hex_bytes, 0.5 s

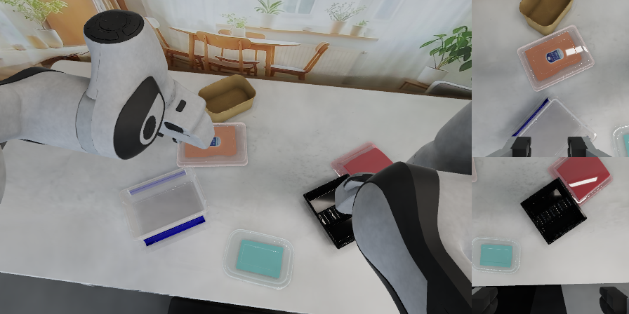R 251 464 152, 0 100 -1, 99 0 -14, 78. L -131 513 344, 3 99 12, 92 2 -39, 27. Camera 768, 1 87 49, 100 -1 0

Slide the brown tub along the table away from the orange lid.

800800800800800800000A8A80B9807D7894946A71
